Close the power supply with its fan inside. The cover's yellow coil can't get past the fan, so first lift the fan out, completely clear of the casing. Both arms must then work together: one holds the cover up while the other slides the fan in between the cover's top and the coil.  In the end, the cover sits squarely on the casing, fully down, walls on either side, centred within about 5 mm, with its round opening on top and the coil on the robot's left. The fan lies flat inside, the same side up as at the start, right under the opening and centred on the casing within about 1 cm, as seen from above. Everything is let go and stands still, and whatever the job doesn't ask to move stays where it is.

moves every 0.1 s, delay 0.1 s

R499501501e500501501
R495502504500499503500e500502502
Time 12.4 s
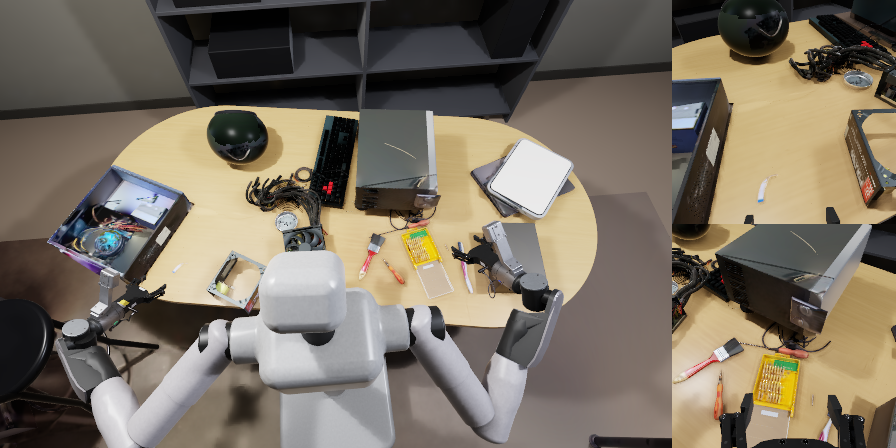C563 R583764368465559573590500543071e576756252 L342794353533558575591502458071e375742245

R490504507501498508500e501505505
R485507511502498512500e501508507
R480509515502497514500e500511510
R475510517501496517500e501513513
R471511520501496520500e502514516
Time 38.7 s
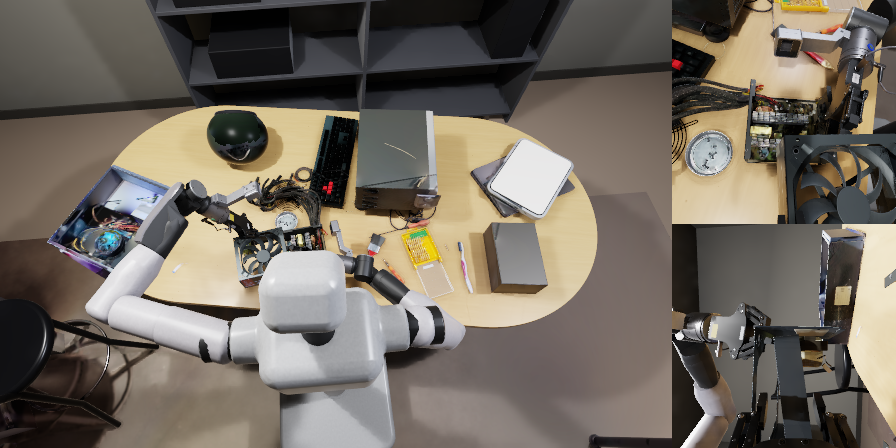C563 R446789375402488517487599496043e566783307 L425782388550587499522486404009e357723314

R513501503
R514501503
R515501503 Le500491500
R515501503 Le500490500
R515501503
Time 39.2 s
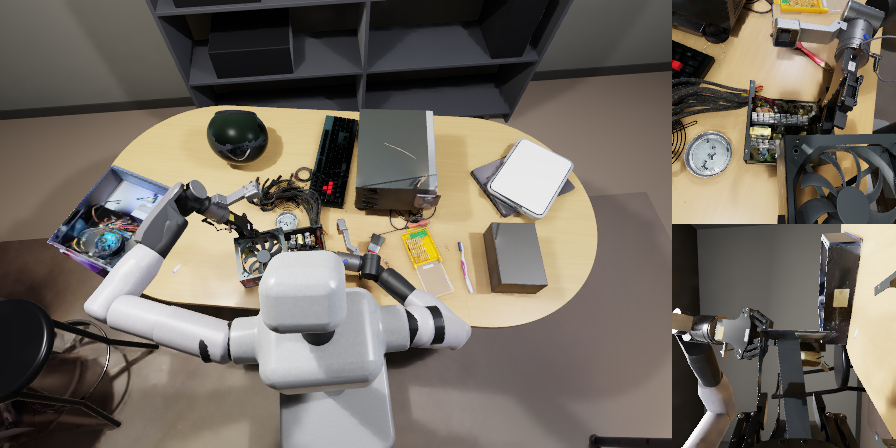C563 R452789377402488517487599496043e570781307 L425783388550587499522486404009e357722314

R515501503
R516502504500500498500
R516502504
R516502504500501498500 L501500500500498500492
R515502504 L502500500500496500492
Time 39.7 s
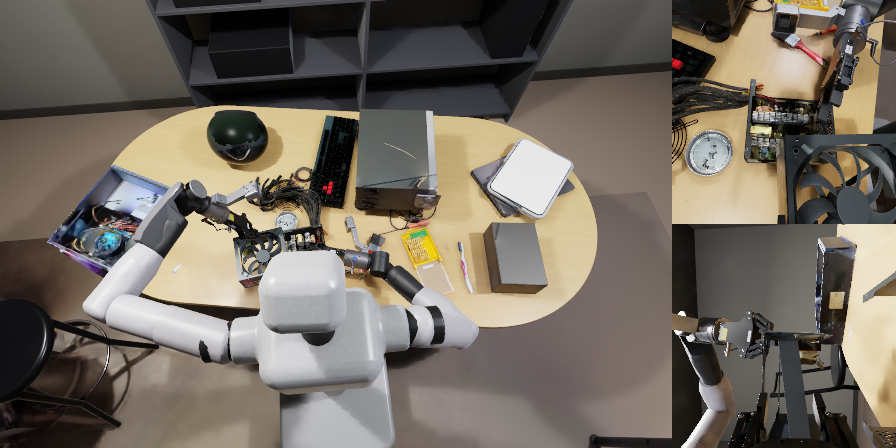C563 R459790379402489518489599496043e574778307 L425783388550587500524486404009e357721314

R515502503500501499500 L504501499500495500492e498493496
R515502503 L504501500500493501492e498493496
R515503503500501498500 L503500500500492501492
R515503504 L505500499501491500492
R516502503501501498500 L506501498501490500492
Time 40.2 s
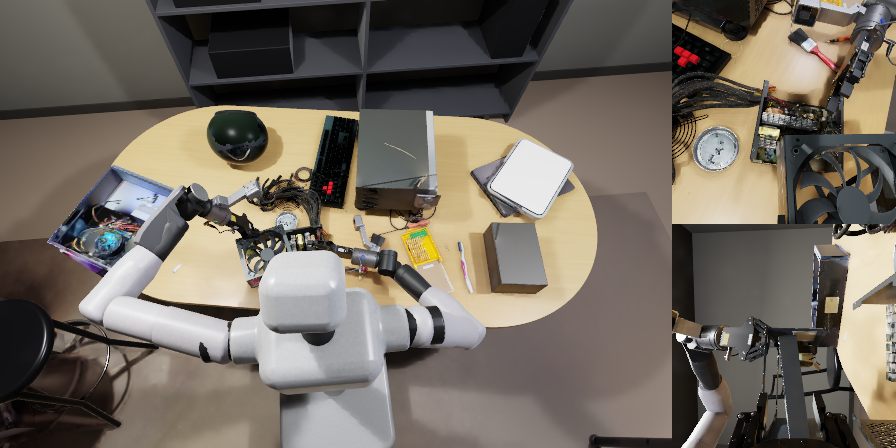C563 R466791380402491519491599497043e578776306 L426783389549587507536487408009e356719312

R516502503 L507502498500489501492
R515503503 L507502498500488501492
R515503504500501498500 L508501498500487500492
R516503504 L508502498500486500492
R516502503500501498500 L508502498500485501492
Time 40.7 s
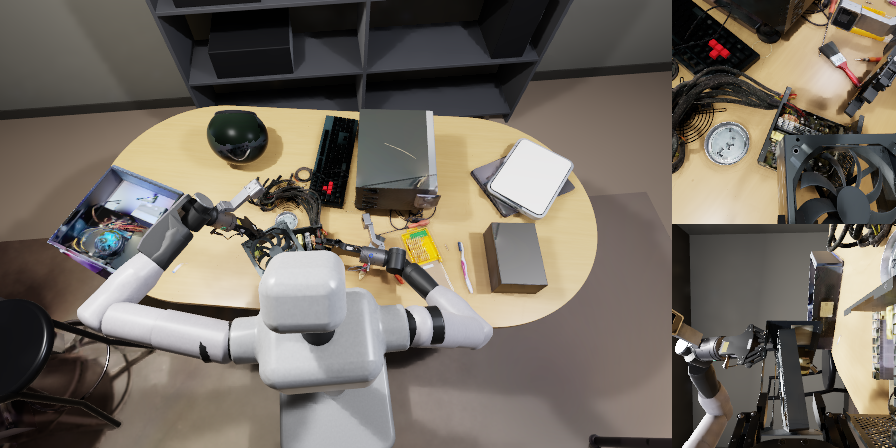C563 R473791382402493520493600498043e582773305 L430783389546587519557487419009e355721309

R515503503 L509502498500484501492
R515503503500501499500 L509502498500485501492
R515503504500502498500 L509503497500485501492
R516503504 L509502498501485501492
R516502503 L511502498501485501492e501496506
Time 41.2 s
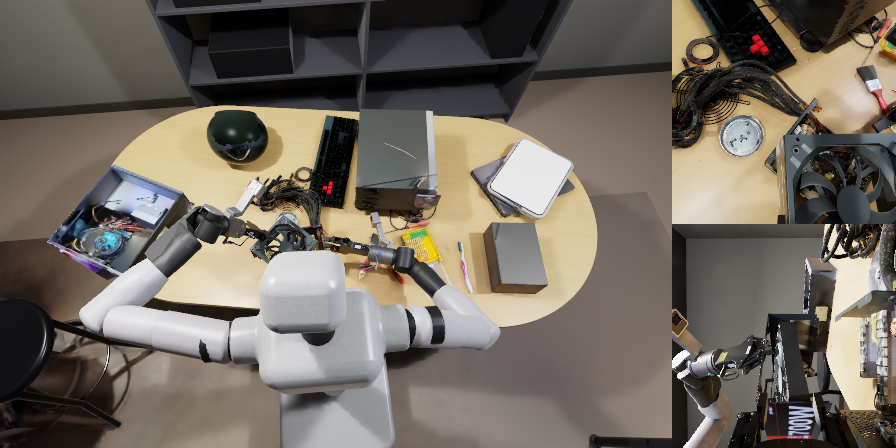C563 R480792384403495522495600498043e585770305 L433784389537587532579488440009e355723309

R516503503500501498500 L510501498501485501492e502495509
R515504504 L510501497501486502492
R515503504501501498500 L510501498501486501492
R510502502 L508501497500492500492
R509502502 L506501497500493501492
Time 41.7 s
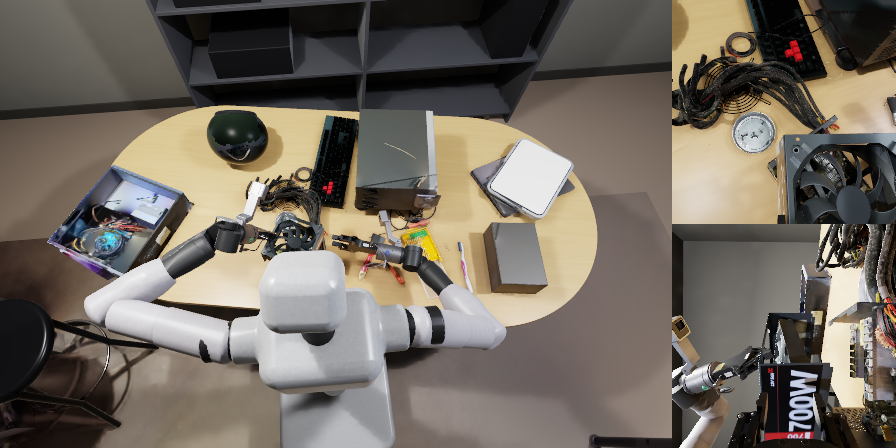C563 R486793386403497523497600499043e587767304 L438785388528587540592489462009e357722313

R510502502 L505501498501489501492
R511502503 L508500498501491501492
R510502503500501498500 L508501496500492501492
R509502502 L506502497500492501492
R509501502 L506502497500493500492
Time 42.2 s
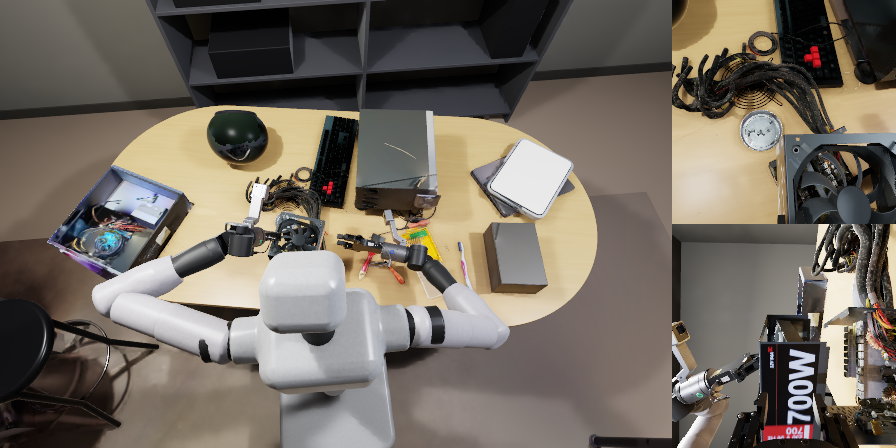C563 R490794387403498524498600499043e589766304 L440785388518587545597490480009e359723319

R507501501 L505502496500494500492
R507502502 L505501496500494501492
R507501501500501499500 L505501496500494501492
R507501502 L505501496500494501492
R506501501 L504502496500495501492
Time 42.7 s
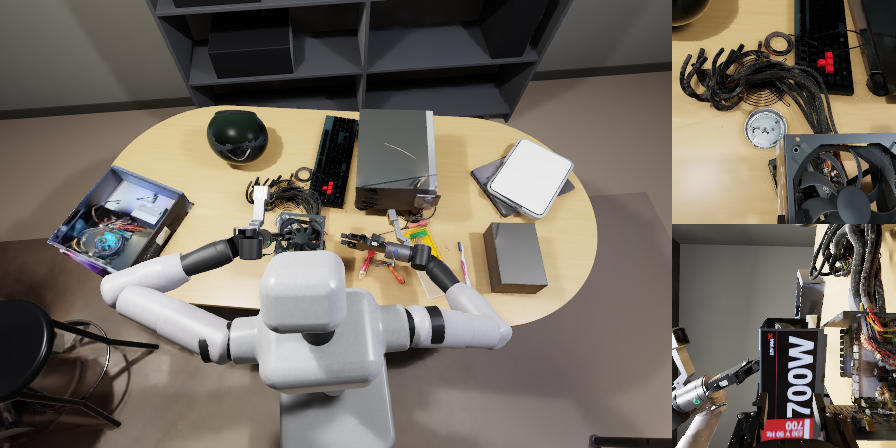C563 R493794387403499525499600500043e590765304 L441785387512587548599490493009e361724324

R505501501 L504502497500496501492e505494510
R505501501 L504501497500496501492e505492510
R505501501500500499500 L503499498501496501492
R505501501 L503499498501496501492
R505501501 L503500497500496501492
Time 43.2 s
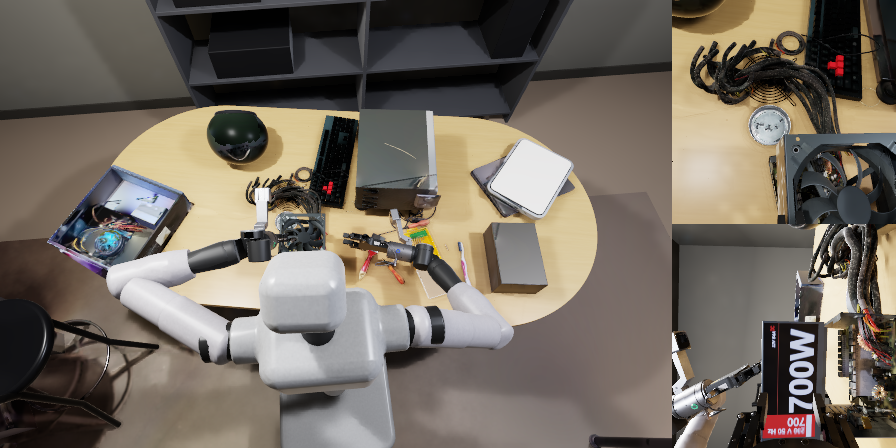C563 R495794388403499525499600499043e590764304 L443786386507587549600491501009e364723329

R505500501 L503501497500496501492
R503500501 L503501497500496500492e506492510
R502500501 L503501497500496500492e506489510
L502499499501496501492
L502499499501496502492
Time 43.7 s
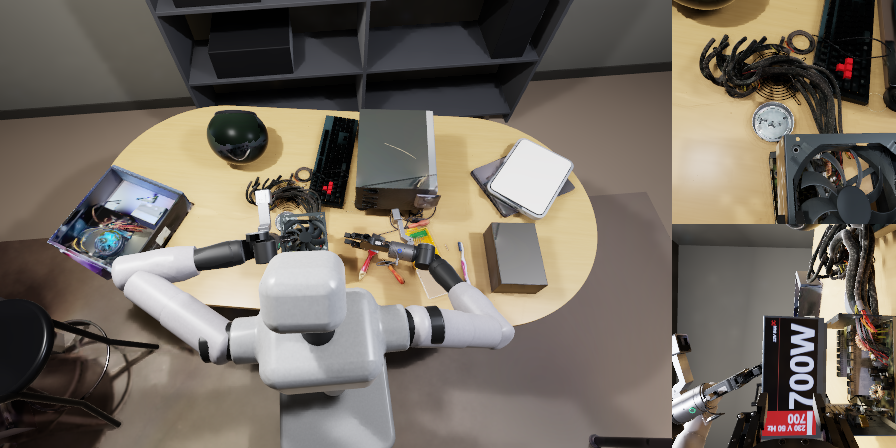C563 R496794388403499525499600499043e591764304 L444786385503587549599490510009e367721333

L503500498501496501492
L503500498501496501492
L501499499500497501492
hold
hold
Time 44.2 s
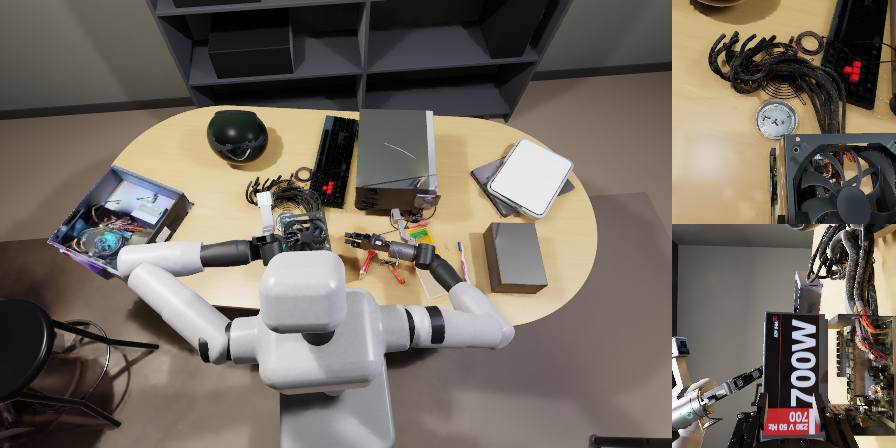C563 R496794388403499525499600499043e591763304 L445786385500587549598491516009e370719337

hold
hold
hold
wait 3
L500503499
L501506499
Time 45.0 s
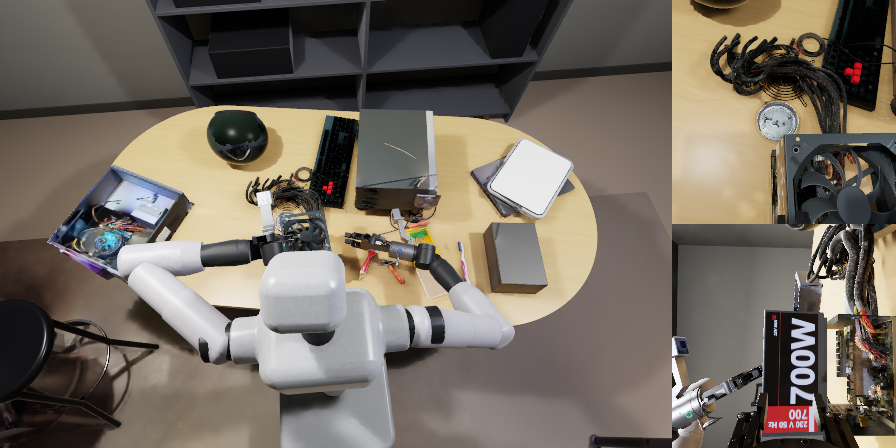C563 R496794388403499525499600499043e591763304 L445786385499587549598491516009e370718338

L502509498499500501492e504496505
L502511498e504495505
L500509500
L499508500
L498505500
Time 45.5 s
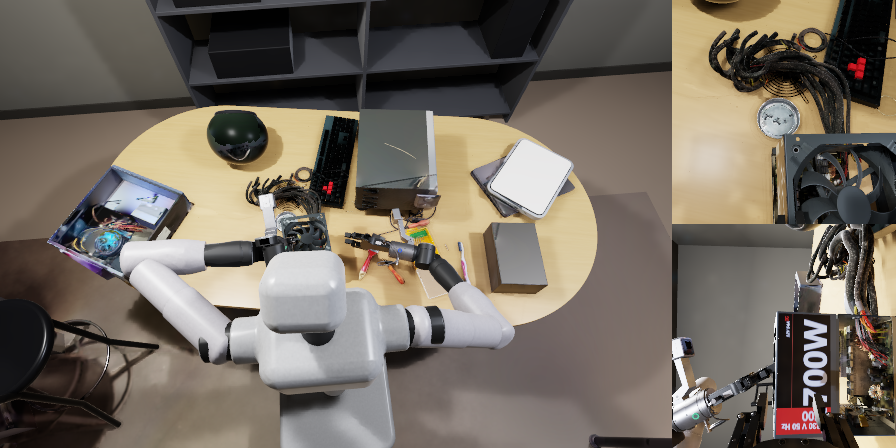C563 R496794388403499525499600499043e591763304 L445790385499587549598492516009e371717339

L497504499
L496502499
L495501498e497492496
L496504498499500497492e494493493
L496505499500500496492
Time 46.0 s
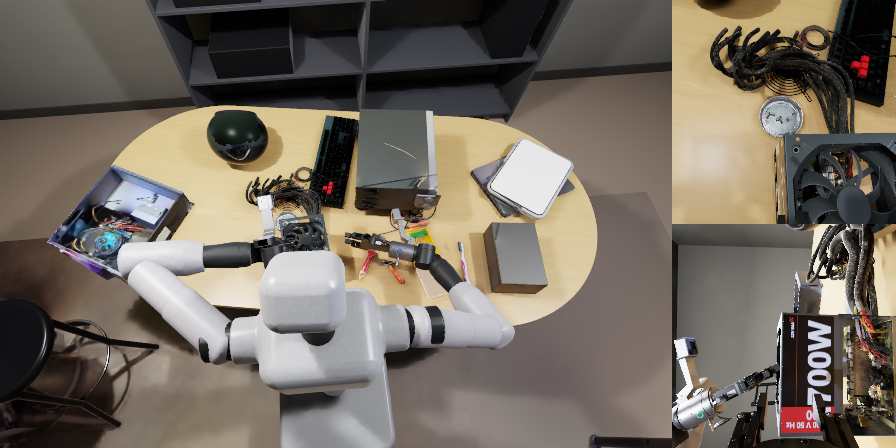C563 R496794388403499525499600499043e591763304 L444791384500587549598491516009e369717337

L495507499500500496492
L496508498500500496492
L497510498
L499510498
L501513498
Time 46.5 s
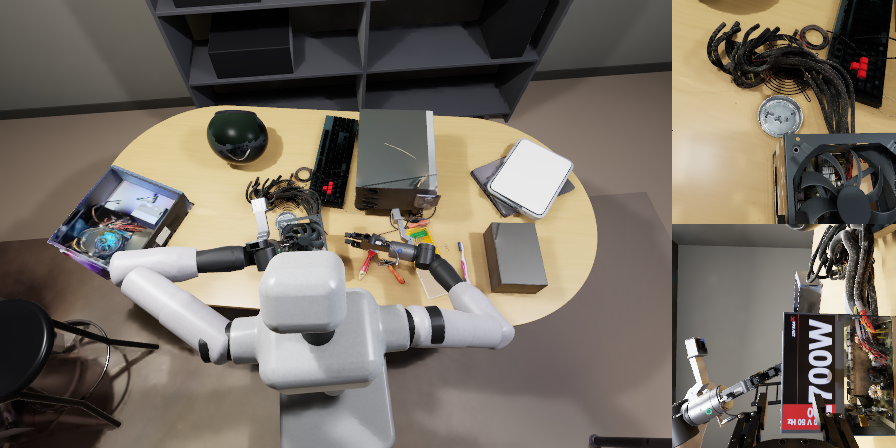C563 R496794388403499525499600499043e591763304 L443795384504587549598486516009e367718333

L501515499
L501518498
L500519498
L500518498
L500517498
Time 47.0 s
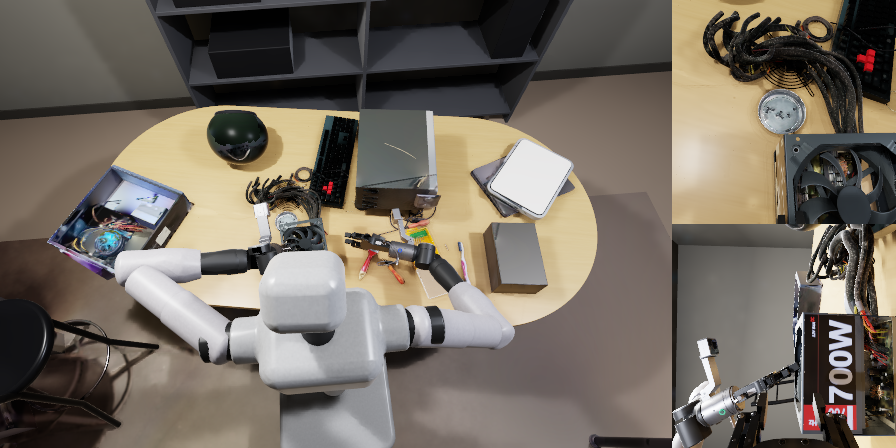C563 R496794388403499525499600499043e591763304 L443803384504587549598486516009e368721334

L501511499
L500510498
L501510499
L500509498
L501508498
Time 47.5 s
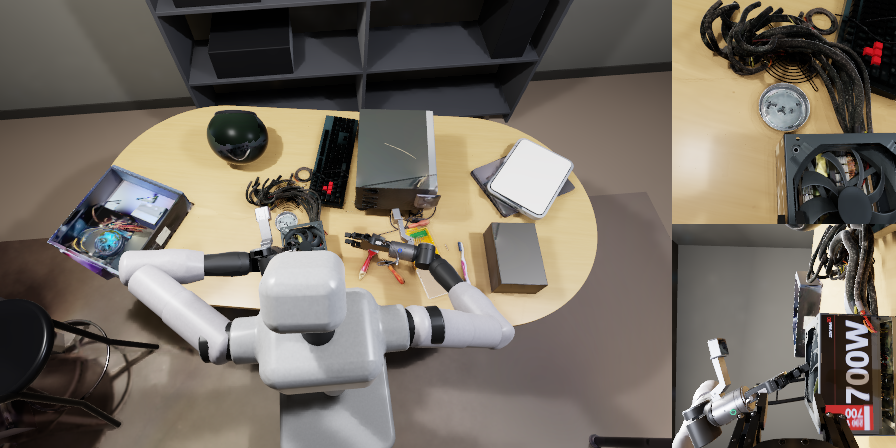C563 R496794388403499525499600499043e591763304 L443807384504587549598486516009e368723335

L500507499
L500507499
L500506499
L501506498
L501506498
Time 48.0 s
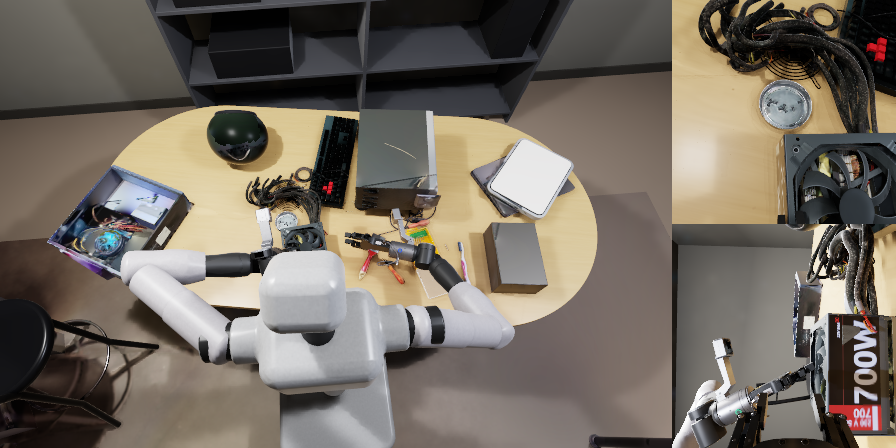C563 R496794388403499525499600499043e591763304 L443810384504587549598486516009e369724336

L501506498
L500504499
L500502499
hold
hold
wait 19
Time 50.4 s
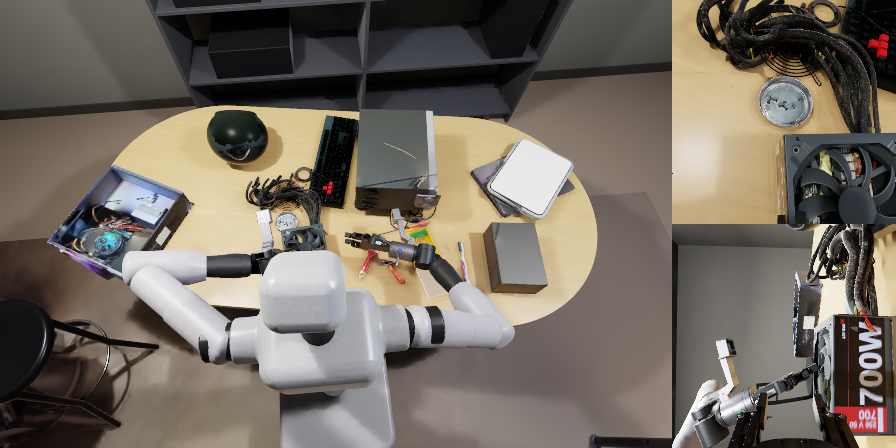C563 R496794388403499525499600499043e591763304 L443811384504587549598486516009e369724336

hold
hold
hold
hold
hold
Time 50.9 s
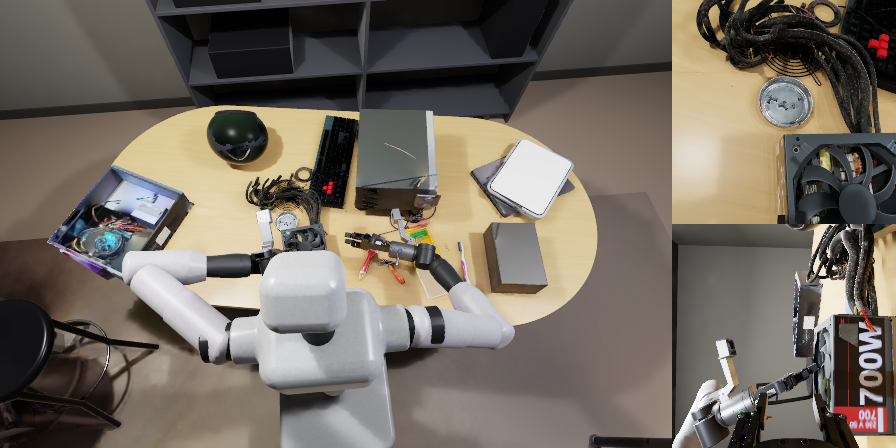C563 R496794388403499525499600499043e591763304 L443811384504587549598486516009e369724336

hold
hold
hold
hold
L500500500500500499514
L500500500500500499510
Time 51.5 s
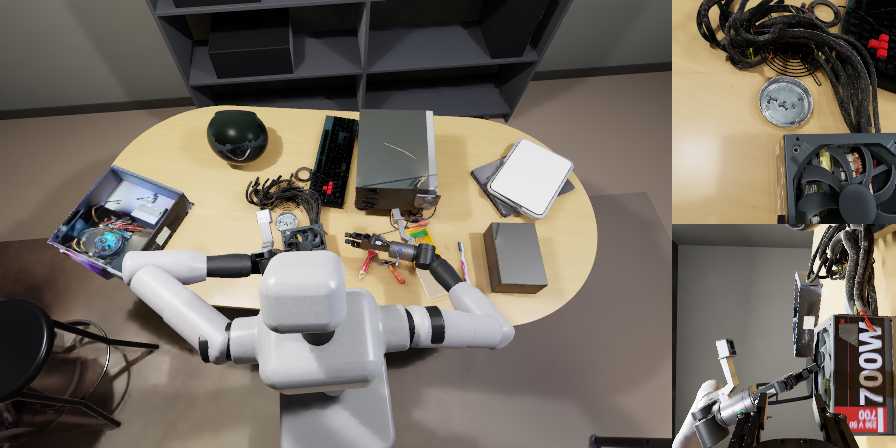C563 R496794388403499525499600499043e591763304 L443811384505587549598485516010e369724336

L500500499500500500508
hold
hold
hold
L500492499
L499484500
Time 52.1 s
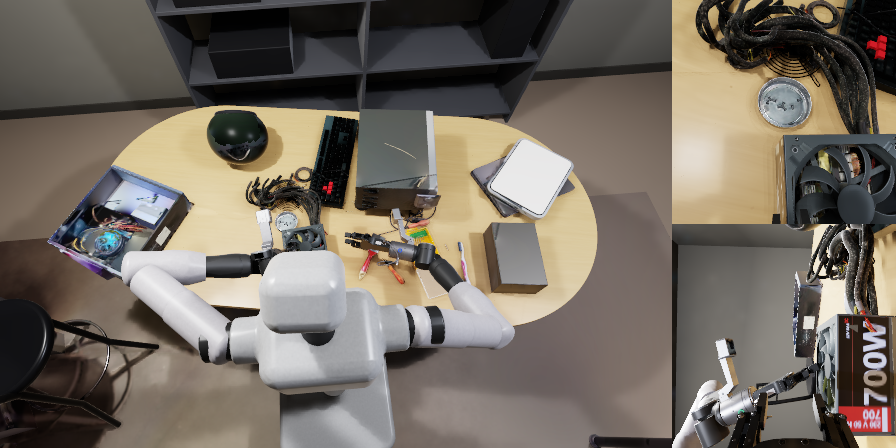C563 R496794388403499525499600499043e591763304 L443810384505587549598485516019e368723334

L494477505
L488476508
L480476511
L477476513
L477479513
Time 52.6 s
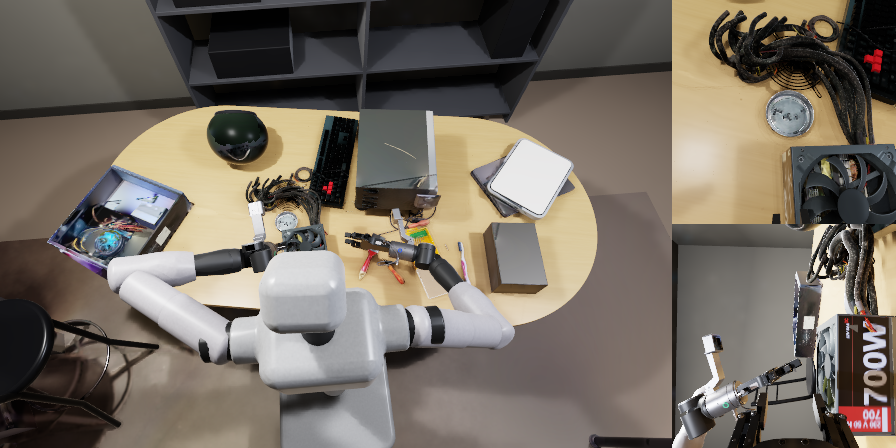C563 R496794388403499525499600499043e591763304 L436799387505587548598485516019e364719329

L480481512
L488489507
L495495505
hold
hold
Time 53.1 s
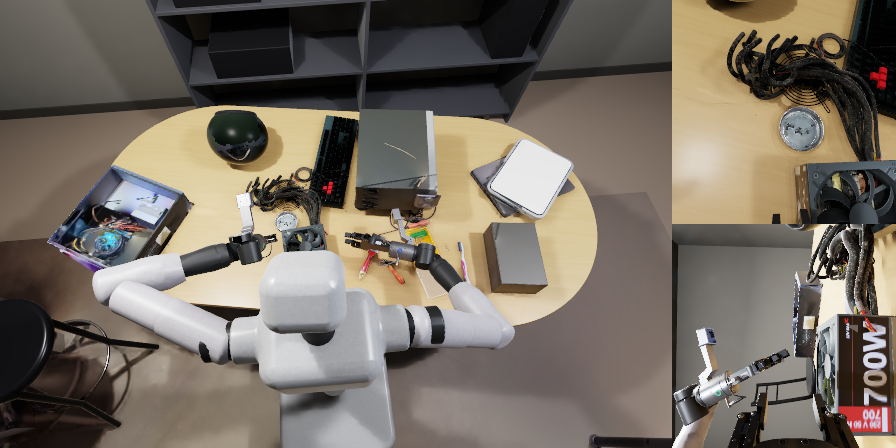C563 R496794388403499525499600499043e591763304 L431795389505587549598485516019e360716323

hold
hold
hold
hold
hold
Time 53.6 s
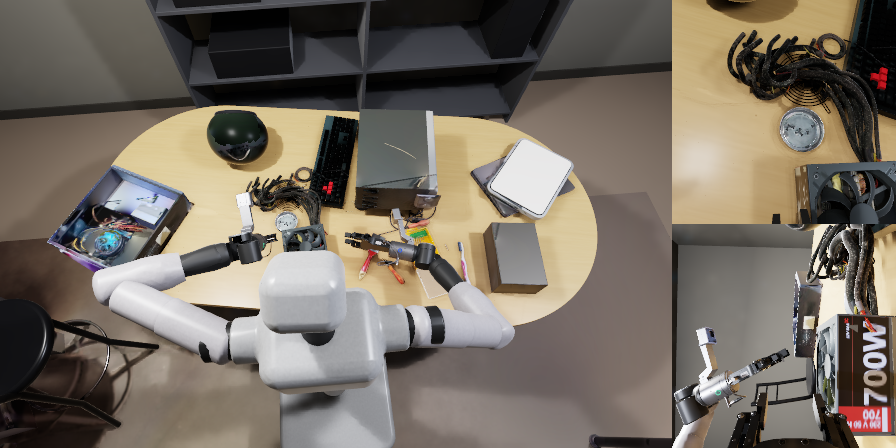C563 R496794388403499525499600499043e591763304 L431795390505587549598485516019e360716323

hold
hold
hold
hold
hold
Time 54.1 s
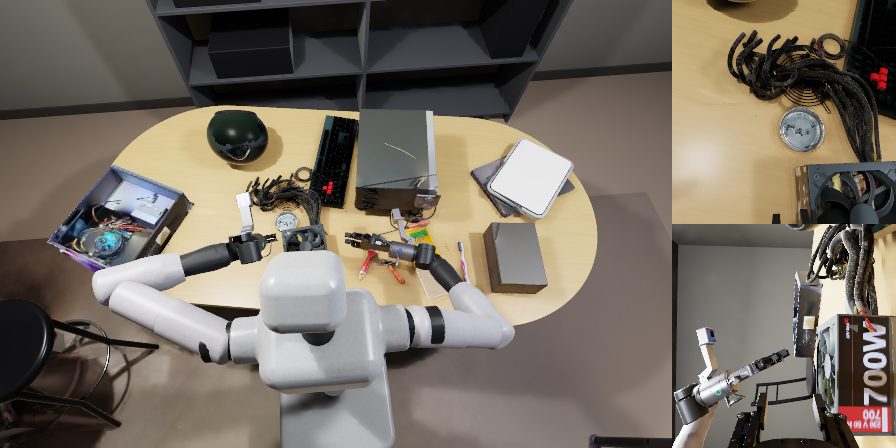C563 R496794388403499525499600499043e591763304 L431795390505587549598485516019e360716323

done
